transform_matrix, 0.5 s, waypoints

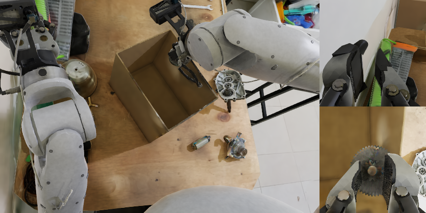R 489 -53 304, 45 -4 -89, 47 -84 27, 22. L 487 304 419, 95 31 0, 31 -95 0, 8. Camera 151 192 848, 29 -30 -91, -9 -96 28
right matrix: 0.756 0.473 0.453 0.489 0.545 -0.837 -0.036 -0.053 0.362 0.275 -0.891 0.304; gripper: 0.022
left matrix: 0.000 0.311 0.950 0.487 0.000 -0.950 0.311 0.304 1.000 0.000 0.000 0.419; gripper: 0.008

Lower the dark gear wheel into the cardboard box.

right matrix: 0.817 0.371 0.441 0.480 0.443 -0.894 -0.069 -0.093 0.368 0.251 -0.895 0.242; gripper: 0.000
left matrix: 0.001 0.311 0.950 0.487 0.000 -0.950 0.311 0.304 1.000 0.000 -0.001 0.419; gripper: 0.007
